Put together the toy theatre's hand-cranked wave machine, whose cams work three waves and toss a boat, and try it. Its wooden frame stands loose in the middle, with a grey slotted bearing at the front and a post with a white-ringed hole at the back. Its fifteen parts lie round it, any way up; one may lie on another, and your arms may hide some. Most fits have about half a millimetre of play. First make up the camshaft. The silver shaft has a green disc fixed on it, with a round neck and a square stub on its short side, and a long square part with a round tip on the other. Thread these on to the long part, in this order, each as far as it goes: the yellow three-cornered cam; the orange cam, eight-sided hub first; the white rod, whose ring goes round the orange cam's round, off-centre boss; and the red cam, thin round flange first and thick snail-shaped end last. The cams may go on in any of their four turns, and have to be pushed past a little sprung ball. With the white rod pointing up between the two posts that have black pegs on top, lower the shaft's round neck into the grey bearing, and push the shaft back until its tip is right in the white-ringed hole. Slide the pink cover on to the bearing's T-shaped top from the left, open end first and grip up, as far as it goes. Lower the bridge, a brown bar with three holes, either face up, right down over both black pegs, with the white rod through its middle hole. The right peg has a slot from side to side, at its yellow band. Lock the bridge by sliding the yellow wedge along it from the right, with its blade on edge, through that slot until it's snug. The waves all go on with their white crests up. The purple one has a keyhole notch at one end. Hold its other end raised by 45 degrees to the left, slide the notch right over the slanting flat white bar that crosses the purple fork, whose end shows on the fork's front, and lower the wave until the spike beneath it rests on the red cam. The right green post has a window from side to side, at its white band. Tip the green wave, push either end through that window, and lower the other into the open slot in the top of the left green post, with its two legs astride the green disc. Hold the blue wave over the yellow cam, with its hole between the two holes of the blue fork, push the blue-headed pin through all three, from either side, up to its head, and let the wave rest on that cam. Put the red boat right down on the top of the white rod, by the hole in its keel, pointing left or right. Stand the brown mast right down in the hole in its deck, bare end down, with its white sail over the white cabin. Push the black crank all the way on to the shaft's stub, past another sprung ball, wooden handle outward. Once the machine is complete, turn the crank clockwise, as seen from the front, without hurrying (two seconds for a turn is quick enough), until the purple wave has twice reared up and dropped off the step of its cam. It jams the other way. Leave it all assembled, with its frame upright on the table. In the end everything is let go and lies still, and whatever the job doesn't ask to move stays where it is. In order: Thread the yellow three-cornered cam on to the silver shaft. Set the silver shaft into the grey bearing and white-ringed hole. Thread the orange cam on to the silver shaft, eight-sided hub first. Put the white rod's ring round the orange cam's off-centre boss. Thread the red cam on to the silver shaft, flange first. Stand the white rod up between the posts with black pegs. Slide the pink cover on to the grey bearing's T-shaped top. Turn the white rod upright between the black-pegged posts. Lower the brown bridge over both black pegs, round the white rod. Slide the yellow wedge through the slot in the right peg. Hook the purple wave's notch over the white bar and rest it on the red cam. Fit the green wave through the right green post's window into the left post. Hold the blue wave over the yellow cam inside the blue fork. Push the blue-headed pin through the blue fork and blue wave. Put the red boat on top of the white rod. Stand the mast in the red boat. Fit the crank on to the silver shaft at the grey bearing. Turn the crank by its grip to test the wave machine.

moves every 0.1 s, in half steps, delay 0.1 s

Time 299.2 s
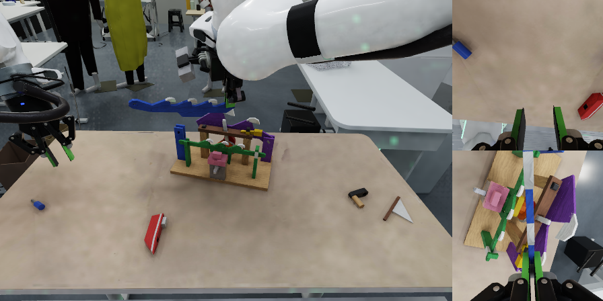C537 R506574397497593537477463590006e590506286 L401602369527594481586485548034e409504271

R515514511484516495494 L457532488501480510500e499500488
R526520505480522493494 L452534492501474512500e495498490
R522514509484516493494 L456532492502478508500
R517514511486516493494 L458534490502478508500
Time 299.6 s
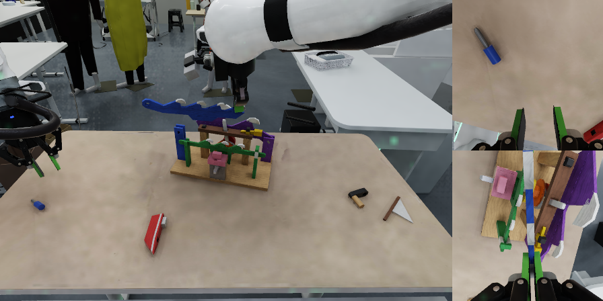C537 R511578398507597525489476596006e583508290 L391609367523596486578491562034e409504269

R524518505482522493494 L454532492503472512500
R524516509484518493494 L456532490503480510500
R517514513486516493494 L459534488502480508500
R522516505484520491494 L456532494501474510500
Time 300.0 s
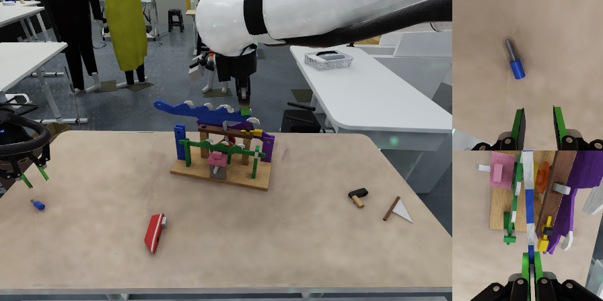C537 R515582400515598514501486599006e575512295 L383615365519598490567494574034e410504269

R522514509486518491494 L456532492502478508500
R515516511488516491494 L478538493502486504500
R514516503488516491494 L492536498502490504500
R518516507488516491494 L492538498502492504500
